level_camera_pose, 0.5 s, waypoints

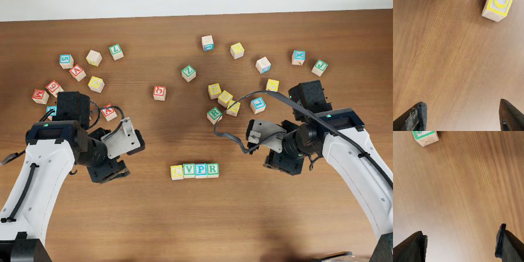R 164 793 247, -31 95 8, 31 2 95, 55. L -186 798 230, 30 95 12, 44 -3 -90, 56. Camera 912, -1 93 36, 100 1 0
R541698312469595508531502595055 L454699308530595512544497410056

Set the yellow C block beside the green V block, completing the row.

R541698312469595508531502595056 L452698308530594514546499411057
